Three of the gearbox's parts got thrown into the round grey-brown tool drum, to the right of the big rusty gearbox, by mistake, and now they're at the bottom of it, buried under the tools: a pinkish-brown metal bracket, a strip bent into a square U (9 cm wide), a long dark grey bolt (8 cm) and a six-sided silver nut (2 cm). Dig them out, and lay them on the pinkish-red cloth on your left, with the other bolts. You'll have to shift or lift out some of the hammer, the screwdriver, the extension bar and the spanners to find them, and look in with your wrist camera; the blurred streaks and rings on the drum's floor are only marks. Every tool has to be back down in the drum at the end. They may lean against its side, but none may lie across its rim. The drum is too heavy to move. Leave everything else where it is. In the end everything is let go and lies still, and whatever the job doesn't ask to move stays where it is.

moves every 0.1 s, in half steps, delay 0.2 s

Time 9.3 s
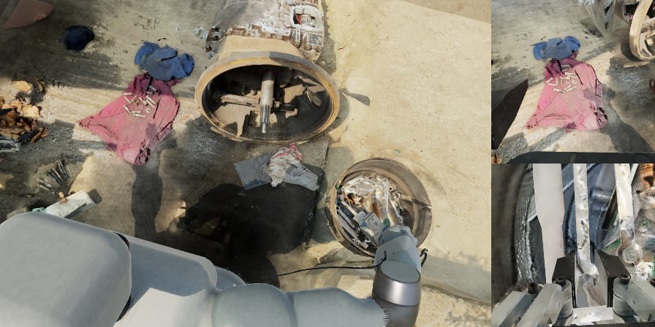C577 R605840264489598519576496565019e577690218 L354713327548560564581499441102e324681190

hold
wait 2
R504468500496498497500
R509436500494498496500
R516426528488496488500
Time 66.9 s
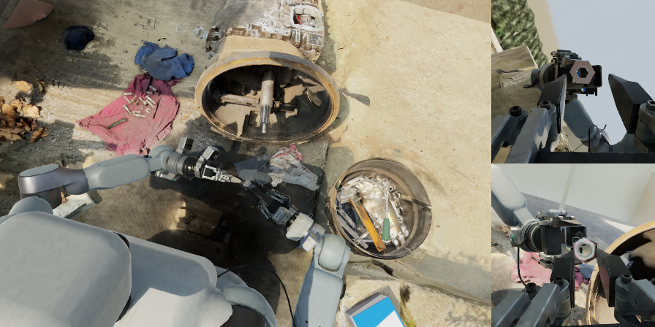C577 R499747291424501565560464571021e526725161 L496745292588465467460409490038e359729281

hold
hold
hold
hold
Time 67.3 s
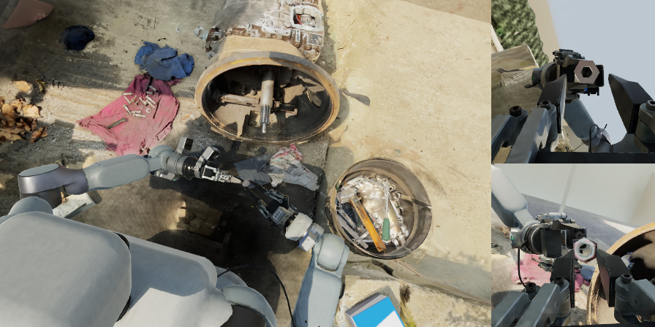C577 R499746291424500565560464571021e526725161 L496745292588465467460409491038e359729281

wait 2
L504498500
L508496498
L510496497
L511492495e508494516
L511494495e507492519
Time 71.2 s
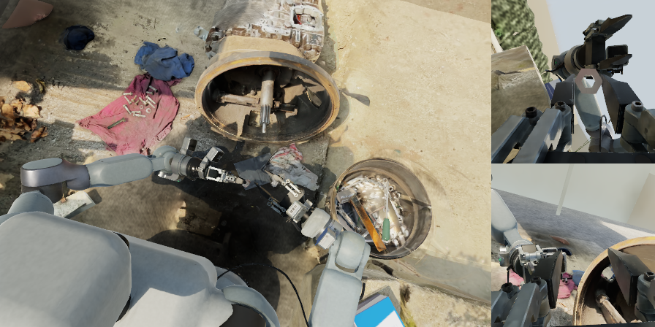C577 R507728293424501565561465571043e535718160 L499744291588465467460409491024e361727286

L499512503504500503490e499498503
L495544507513500514490e495494503
L485590520525498528490e487490504
L469632541534496539490e478484506
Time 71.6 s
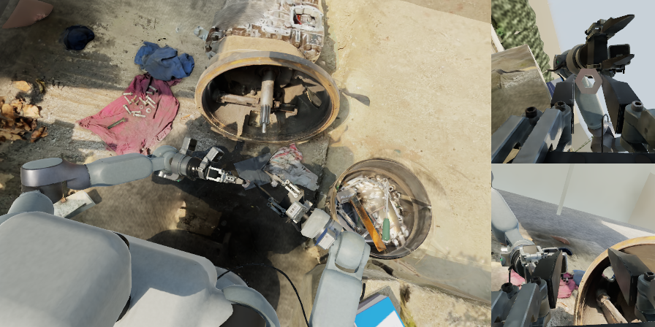C577 R507729292424501565561465571044e535718160 L499746290588467466462408488024e360727286

L446668563543496548490e475480508
L417694591550494558490e470478508
L382706620553492565490e465474506
L346702647557490568490e463472507
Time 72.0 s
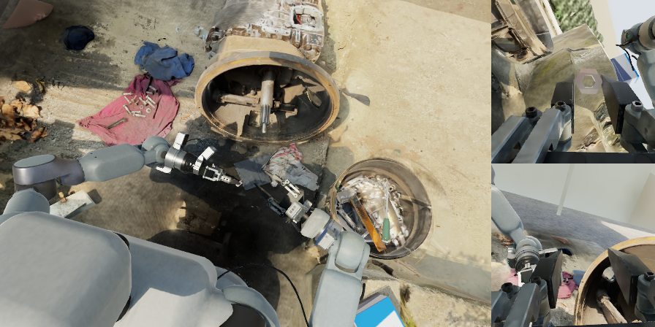C577 R507729292424501565561465571044e535718160 L491776297593506463490408463024e357724287

L314686667558490570490e465470506
L287658680558490570490e464470504
L272622682554490567490e466472503
L271586674549490561490e470474501
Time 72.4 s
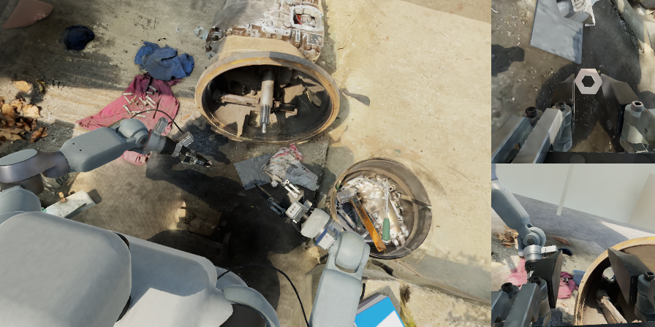C577 R507728292424501565561465571044e535718160 L459818326576562482533438429024e350719288

L285552654543492553490e474476501
L315524628535494545490e479480501
L360506596527494534490e485484501
L417498558516496519490e491490500
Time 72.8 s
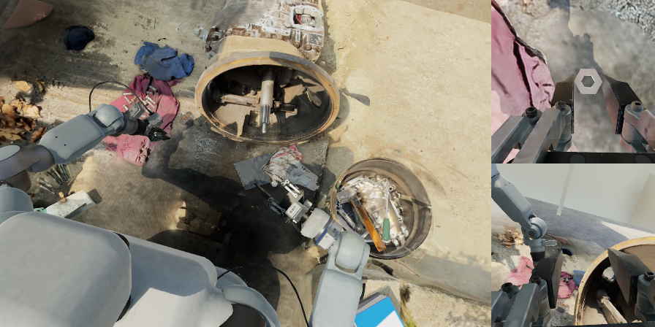C577 R507728292424501565561465571044e535718160 L414835358543590511554484417024e344714289

L467498523505498506490e496496500
L494498510
L500498504
L502496504
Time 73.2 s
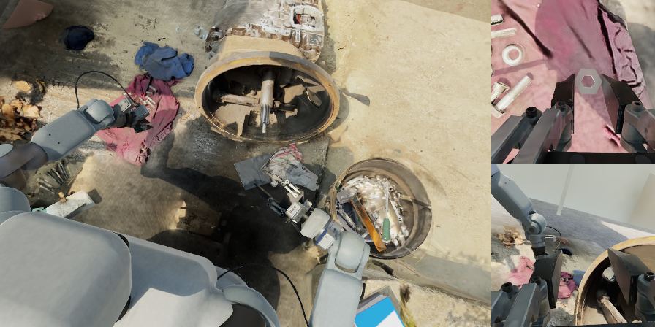C577 R507728292424501565561465571044e535718160 L400836368531593520557499418024e343712289

L502496504
L502496504
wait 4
L498512501
L500524500
L498524496
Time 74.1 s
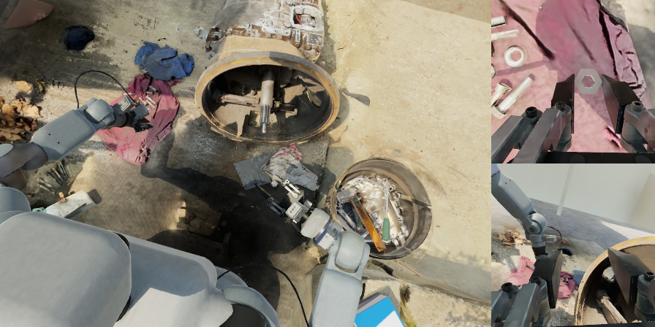C577 R507728292424501565561465571044e535718160 L400836369532592521557499418024e343712289

L497526495
L495532494
L498526492
L496518491
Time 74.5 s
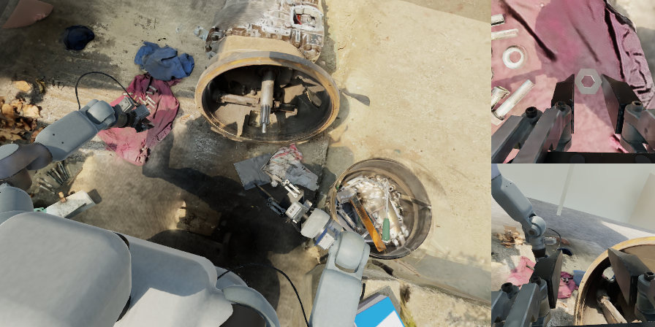C577 R507728292424501565561465571044e535718160 L400839370532592521557499418024e345714289

L495514494
L498514492
L500512491
L498510492498502501516
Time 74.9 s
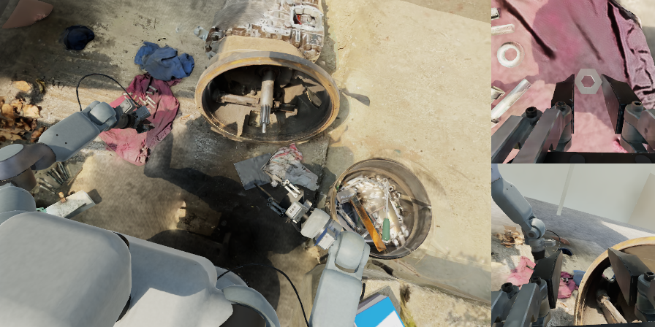C577 R507728292424501565561465571044e535718160 L400842370532592521558499418024e347715290

L498508492498502501516
L497506495499502503514
L500504496501500502505
L501504497
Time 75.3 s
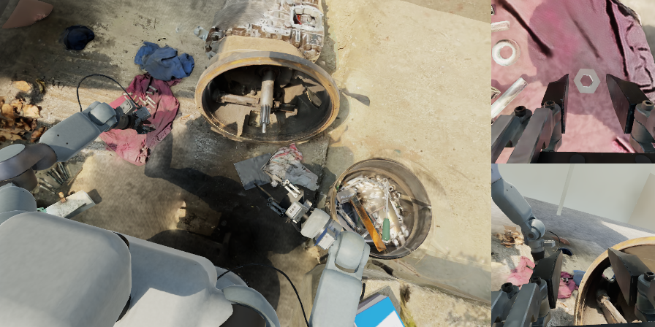C577 R507728292424501565561465571044e535718160 L400843369532592521557499418036e348716290

L501504493
L498502496
L499490498
L500476500
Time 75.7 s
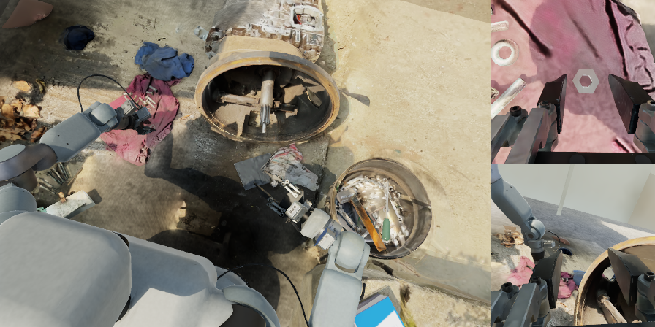C577 R507728292424501565561465571044e535718160 L400843369532592521557499418038e347716290

L499468503
L502466504
L504468503
L504478505
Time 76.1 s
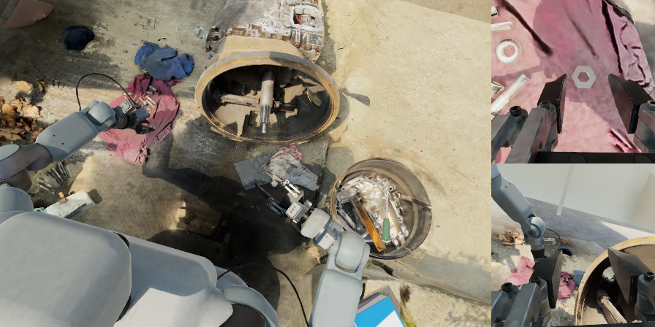C577 R507728292424501565561465571044e535718160 L399839368531593521557499418038e345714289

L503476505
L500470504
L499464507
L503466507e483476506
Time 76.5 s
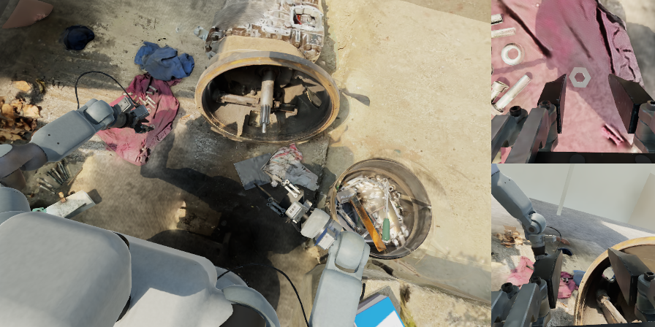C577 R507728292424501565561465571044e535718160 L400835368531593520557499418038e342711288

L505466506e484474508
L499476503
L500488500
hold
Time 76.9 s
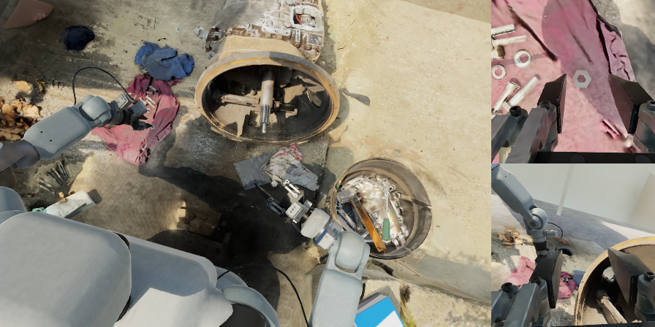C577 R507728292424501565561465571044e535718160 L400829368532593521557499418038e339708289

hold
hold
hold
R507508505496502500500e506498504
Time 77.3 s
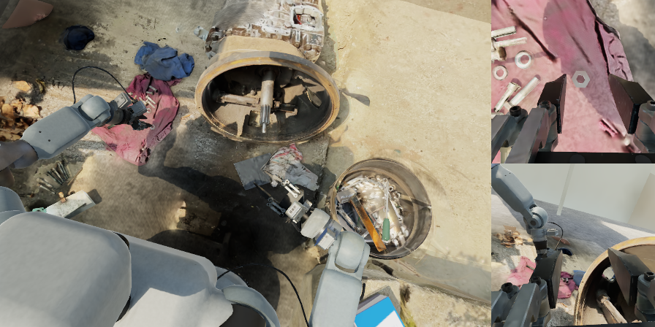C577 R507728292424501565561465571044e536717160 L400828368532592521557499418038e338707289

R526530517486506502500e521492508
R556564529470510503500e538484515
R587596538455518504500e555474522
R619624541445526500500e568462525
R650650530437532494500e575452531
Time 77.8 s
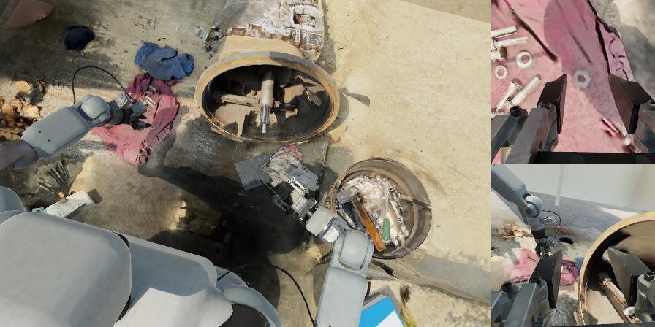C577 R514737297428510568565477572044e541715162 L400828368532592521557499418038e338707289

R683666512432538488500e577444536
R713668487429544481500e576438539
R740656459430548474500e570432540
R753628432434548469500e564428540
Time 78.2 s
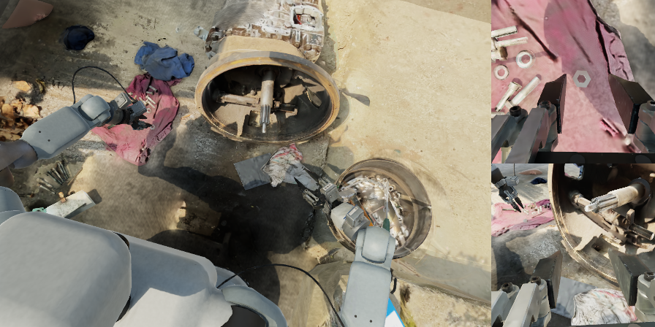C577 R546767301447546571581504558044e556705168 L400828368532592521557499418038e338707289

R754594410440548467500e556430538
R742558398447544468500e545434534
R707526399457536470500e534444530
R660506417468528475500e524456522
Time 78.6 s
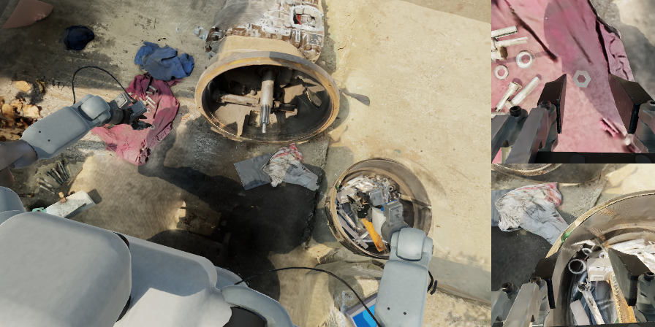C577 R596791287483583553597504525044e568691175 L400828368532592521557499418038e338707289

R595498448481518484500e513474514
R538500477493508495500e505490506
R508500494
hold
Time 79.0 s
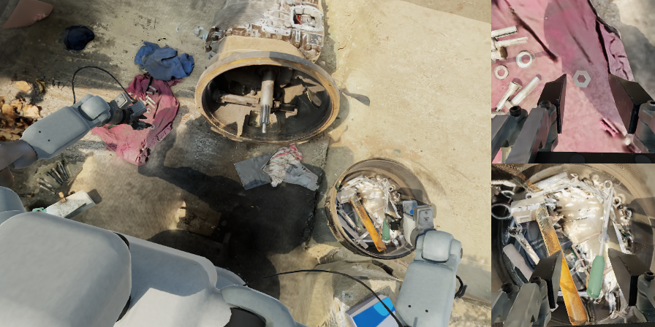C577 R623793273504593537599492509044e573683179 L400828368532592521557499418038e338707289

hold
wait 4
R506522499492506497500
R511544495484512494500
R513562494480516492500
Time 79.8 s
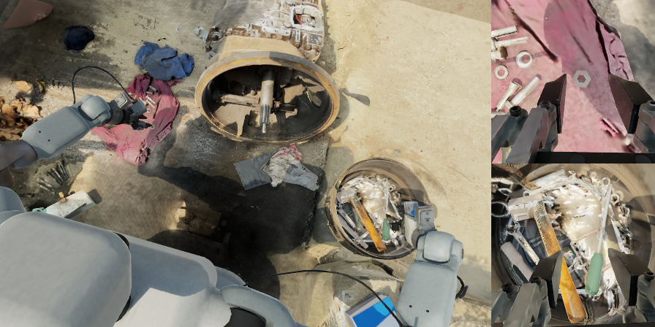C577 R624794273505593535599492508044e573683180 L400828368532592521557499418038e338707289

R517566494478518491500
R515568495478520491500e500542555
R517562499480518490500e524492573
R513542494484510494500
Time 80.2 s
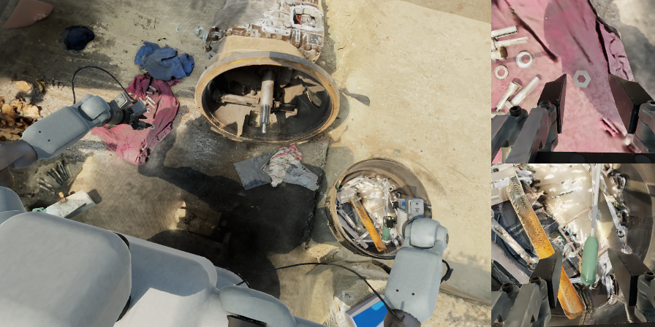C577 R627806271514597520599487497044e572692187 L400828368532592521557499418038e338707289

R519534484483508493496
R518534487485510492500
R513532489486508493500
R514526491488506494500
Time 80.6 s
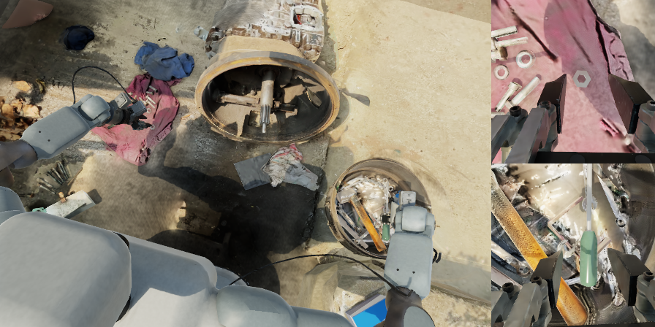C577 R629815270519598509598482490042e576689199 L400828368532592521557499418038e338707289

R513518494491504495500
R509514496494502496500
R507514497494502496500
R505516496495504498500
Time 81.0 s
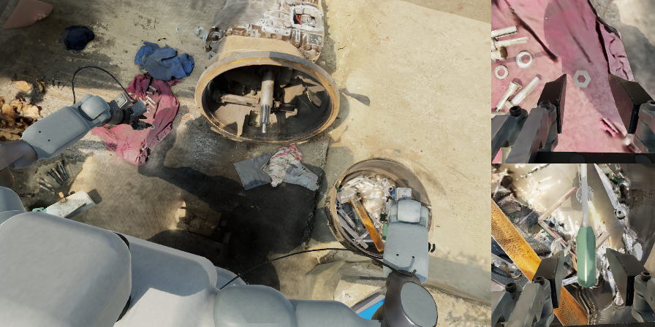C577 R631820269522598501597479487040e578688208 L400828368532592521557499418038e338707289

R505514497495504498500
R506512495494504496500
R505510497494502496500
R504506498
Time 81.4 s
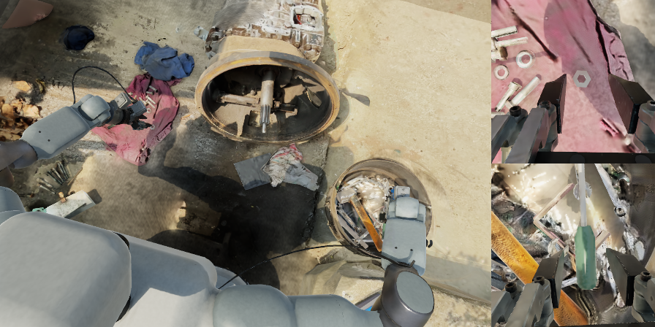C577 R632823269523597497596477485040e577688213 L400828368532592521557499418038e338707289

R504502498
hold
hold
hold
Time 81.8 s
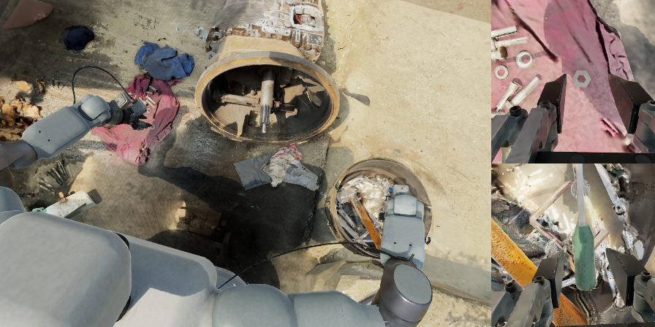C577 R632824268524597495596476485040e577688216 L400828368532592521557499418038e338707289

R504518498
R505536497500502500500
R505544493
R511540490
R514534491
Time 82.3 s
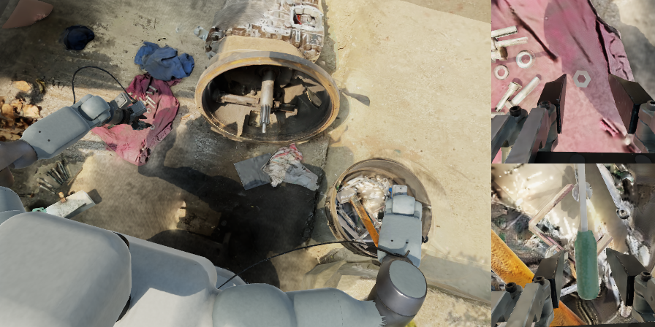C577 R633828269524597496596476484040e576691219 L400828368532592521557499418038e338707289

R511532490e487520533
R509524491e491512527
R511514495
R505510497
